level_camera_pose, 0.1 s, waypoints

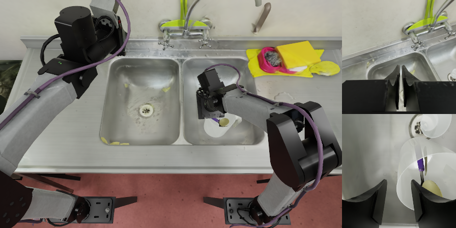R 152 720 292, 1 95 33, 100 -3 7, 44. L -140 441 442, 34 28 90, 94 0 -35, 4. Camera 870, 0 92 38, 100 0 0
R538680323501595533600497507044 L465610361534528590594500465004

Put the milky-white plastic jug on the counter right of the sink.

R538681323500595533600498507039 L465610361534527590594500465003
